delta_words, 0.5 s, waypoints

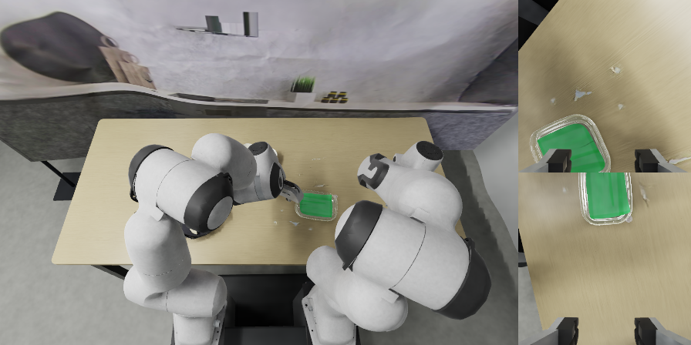R 431 935 435, -1 100 0, 24 0 97, 42. L 75 1030 484, 32 94 -13, -76 34 56, 46. Camera 1142, -1 87 49, 100 1 0

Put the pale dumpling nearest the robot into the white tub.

R left 1 tipaway 0 open 2 L left 101 up 4 near 28 tipaway 11 cw 38 tipleft 8 open 1
